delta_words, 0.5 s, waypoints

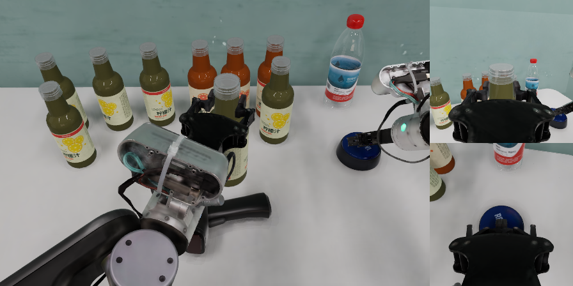R 278 529 489, -10 77 63, 99 0 15, 0. L 0 327 376, 33 0 95, 95 1 -33, 36. Camera 588, -3 73 68, 100 4 0

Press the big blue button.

R right 1 tipaway 0 L right 20 down 54 away 152 ccw 2 close 36
